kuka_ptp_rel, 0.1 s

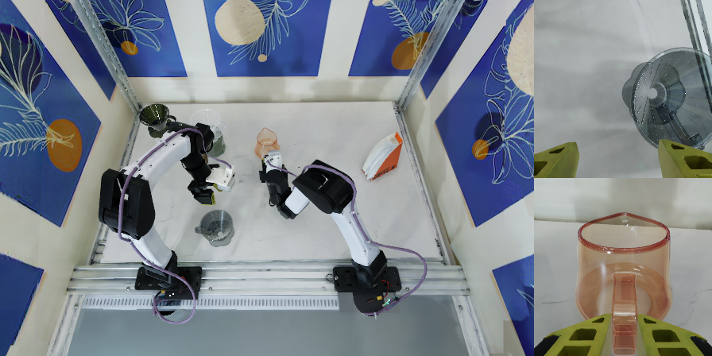R joints 46 131 53 68 37 6, 427 -9 53, 98 15 -15, 15 -99 1, 13. L joints -18 95 77 -81 23 90, 226 161 137, -27 -31 -91, -94 29 18, 49. Camera -207 -15 950, 52 2 -85, 0 -100 -2

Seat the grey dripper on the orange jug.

R: GRIP(0.0)
L: PTP_REL {A1 -0.16, A2 0.51, A3 -0.73, A4 0.00, A5 0.33, A6 -1.23}
L: GRIP(50.0)
